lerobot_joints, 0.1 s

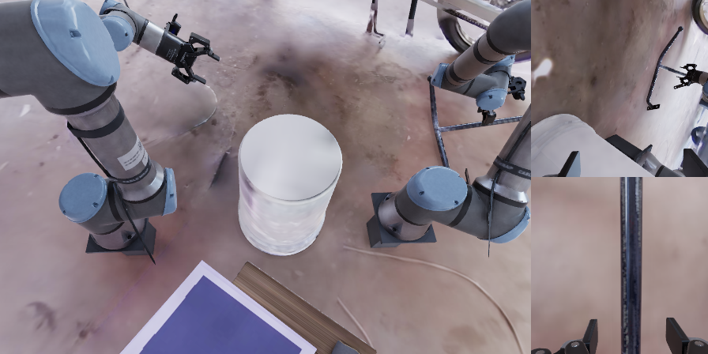R joints -115 -130 -112 -22 68 70, 434 -885 116, -6 -39 -92, -99 12 1, 61. L joints -81 -95 -120 -80 38 10, 431 145 380, -13 -82 -56, 26 -57 78, 87. Camera -310 15 1104, 45 -3 -89, -3 -100 1
{"right_j1.pos": -114.9, "right_j2.pos": -130.2, "right_j3.pos": -111.7, "right_j4.pos": -21.7, "right_j5.pos": 68.1, "right_j6.pos": 70.2, "right_grip.pos": 70, "left_j1.pos": -81.0, "left_j2.pos": -95.0, "left_j3.pos": -119.7, "left_j4.pos": -80.2, "left_j5.pos": 37.8, "left_j6.pos": 10.1, "left_grip.pos": 100}

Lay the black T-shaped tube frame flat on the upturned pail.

{"right_j1.pos": -116.6, "right_j2.pos": -135.9, "right_j3.pos": -109.7, "right_j4.pos": -17.1, "right_j5.pos": 68.4, "right_j6.pos": 68.4, "right_grip.pos": 70, "left_j1.pos": -81.0, "left_j2.pos": -95.0, "left_j3.pos": -119.7, "left_j4.pos": -80.2, "left_j5.pos": 37.8, "left_j6.pos": 10.1, "left_grip.pos": 100}
